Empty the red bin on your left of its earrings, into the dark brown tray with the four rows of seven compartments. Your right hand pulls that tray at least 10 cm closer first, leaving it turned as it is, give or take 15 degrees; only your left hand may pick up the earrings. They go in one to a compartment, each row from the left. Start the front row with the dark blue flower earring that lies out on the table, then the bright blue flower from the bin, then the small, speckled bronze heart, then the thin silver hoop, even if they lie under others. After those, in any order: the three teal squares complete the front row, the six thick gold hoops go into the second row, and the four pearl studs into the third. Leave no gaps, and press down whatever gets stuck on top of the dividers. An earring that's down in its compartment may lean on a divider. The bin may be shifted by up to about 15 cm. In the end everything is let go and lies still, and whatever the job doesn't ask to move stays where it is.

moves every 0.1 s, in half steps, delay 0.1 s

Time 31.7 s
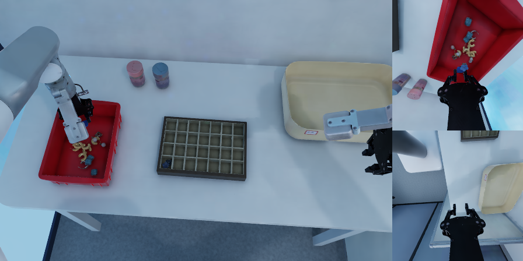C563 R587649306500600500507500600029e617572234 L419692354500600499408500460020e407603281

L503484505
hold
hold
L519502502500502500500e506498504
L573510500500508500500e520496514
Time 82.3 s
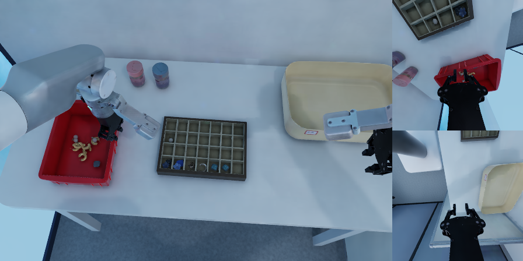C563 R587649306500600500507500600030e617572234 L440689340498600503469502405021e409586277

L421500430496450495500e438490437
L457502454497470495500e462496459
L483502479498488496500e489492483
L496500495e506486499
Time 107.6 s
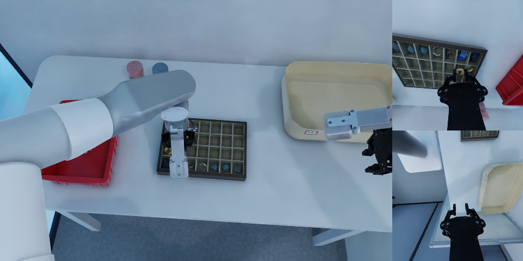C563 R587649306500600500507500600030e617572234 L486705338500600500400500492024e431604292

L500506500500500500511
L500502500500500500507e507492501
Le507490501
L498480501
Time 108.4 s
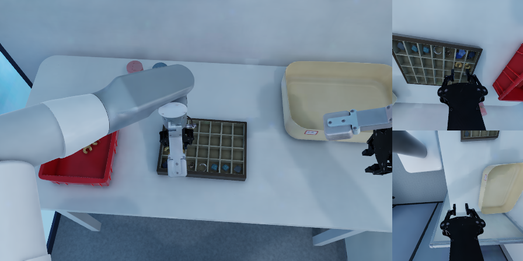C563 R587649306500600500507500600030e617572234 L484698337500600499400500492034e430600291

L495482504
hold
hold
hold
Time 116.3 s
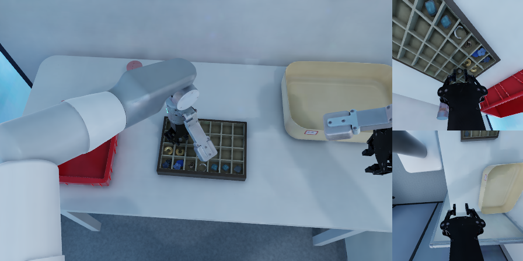C563 R587649306500600500507500600030e617572234 L487704345500600499420499440022e437603293

L482428504
L487452506e489462492
L495482504e500478496
hold
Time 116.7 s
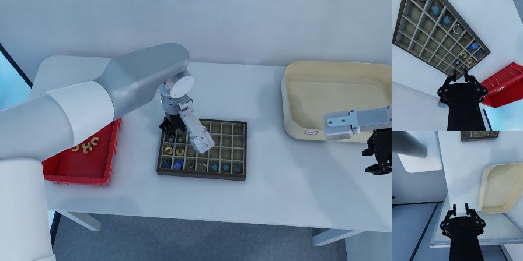C563 R587649306500600500507500600030e617572234 L484694345500600500420500440022e435597292

hold
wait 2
L489498505502494499500e495496498
L451492517502472499500e474490493
L398486532504444500500e449484483
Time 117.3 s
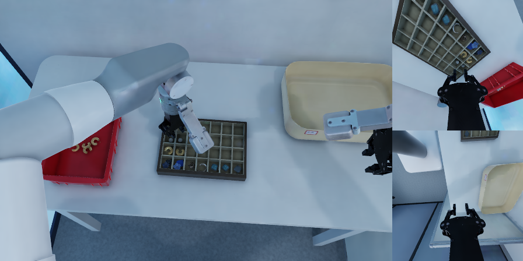C563 R587649306500600500507500600030e617572234 L483694346501600500422500437022e433596291

L350480540504422500500e429478473
L322478532504410500500e418476464
L308480516503404501500e414478455
L314484493500408500500e416482452
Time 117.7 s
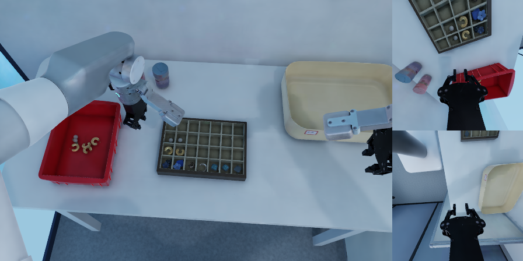C563 R587649306500600500507500600030e617572234 L454691352500600502469502405022e421592286

L337490477497418499500e425488452
L374494470496434497500e442492459
L422498478497460499500e464496473
L466498490498484501500e486498489
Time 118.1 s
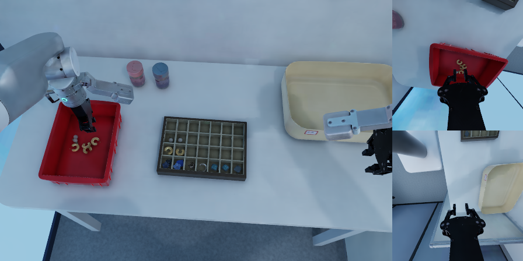C563 R587649306500600500507500600030e617572234 L425689348500600500521500402022e408590278

L494500496
hold
hold
hold
L499520498500500500511
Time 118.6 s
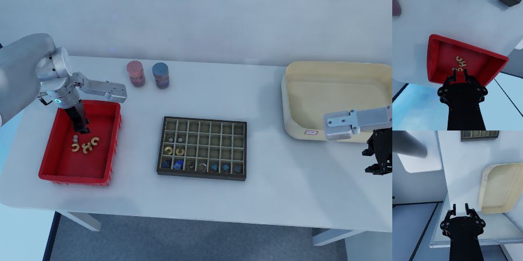C563 R587649306500600500507500600030e617572234 L423689347499600500525500403022e406590277

L499542498500500500511
L500556496499500498508
L501556497e485552505
L501554497e484556503
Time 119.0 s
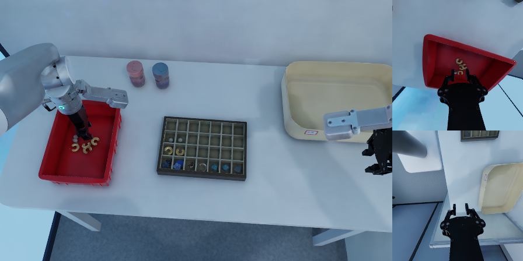C563 R587649306500600500507500600030e617572234 L422697347499600501525501403033e406594278

L502558495
L498554496
L499550498
L502538499e494540501
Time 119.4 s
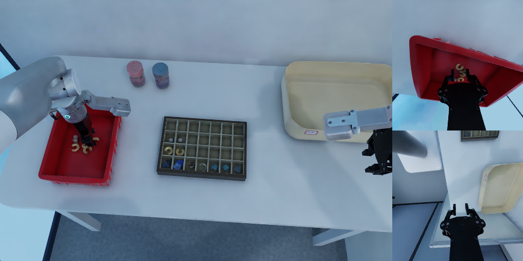C563 R587649306500600500507500600030e617572234 L422707347500600500526500403034e405602279

L502528499e492538497
L503520496
L498514496
L497506499500500500495
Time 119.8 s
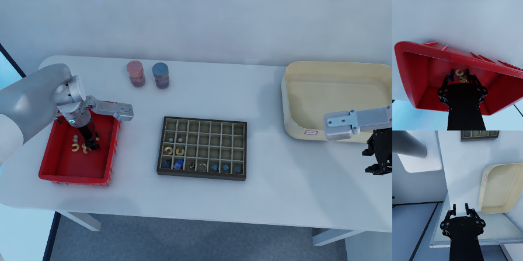C563 R587649306500600500507500600030e617572234 L423712346500600500525500403034e404607279

L498504501500500500495
L498502501500500500492
L498502501500500500492
L499502503500500500492e494512496
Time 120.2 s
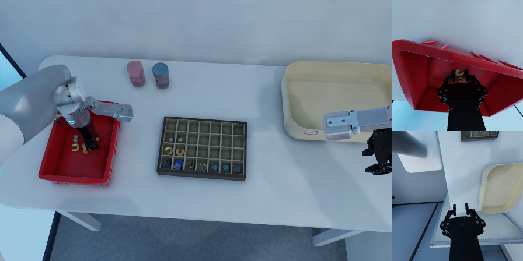C563 R587649306500600500507500600030e617572234 L422712346500600500525500403026e404608279

L499502503500500500492e494512496
L501490497499498498492
L496476497500498500495
L501448502501500502495
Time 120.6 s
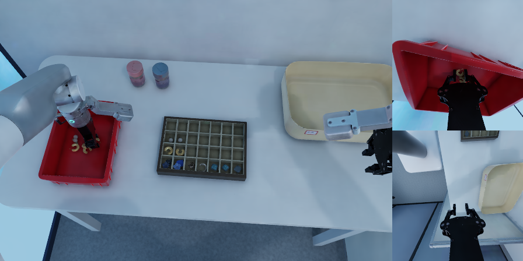C563 R587649306500600500507500600030e617572234 L423711346500600499525499403023e404608279

L506428504501500502506
L510418506
L510420506
L512428505
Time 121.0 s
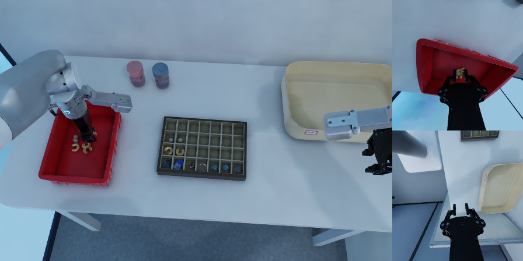C563 R587649306500600500507500600030e617572234 L424699346500600499526499403023e402602277

L514434506
L509460505
L502484504
hold
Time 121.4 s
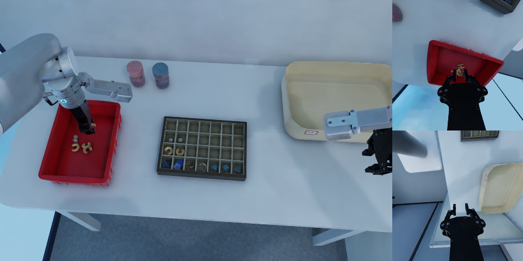C563 R587649306500600500507500600030e617572234 L426689346500600500526500403023e402597275

hold
L499496503
L499496503
hold
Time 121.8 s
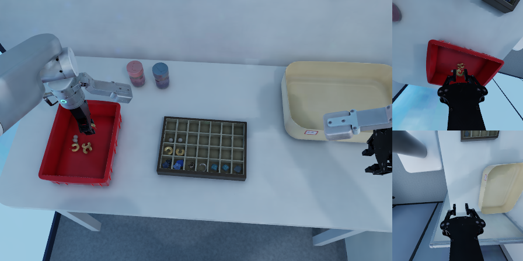C563 R587649306500600500507500600030e617572234 L426689346500600500526500403023e402597275

hold
hold
hold
L517504503500504500500e507502505
L563510509501512502500e529504524
